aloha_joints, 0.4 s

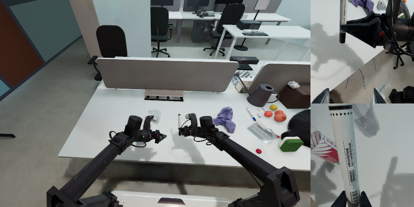R joints 24 89 65 -12 -23 14, 387 -63 173, 50 66 -56, 49 -75 -45, 15. L joints -25 72 63 -27 35 -24, 291 59 249, 34 -80 -49, -46 -59 66, 46. Camera -58 77 851, 70 3 -72, 5 -100 0
[-0.440, 1.260, 1.097, -0.466, 0.617, -0.420, 0.53, 0.422, 1.554, 1.126, -0.207, -0.408, 0.243, 0.17]

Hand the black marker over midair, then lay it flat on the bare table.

[-0.440, 1.260, 1.097, -0.466, 0.617, -0.420, 0.52, 0.617, 1.390, 0.900, -0.011, -0.541, 0.539, 0.00]
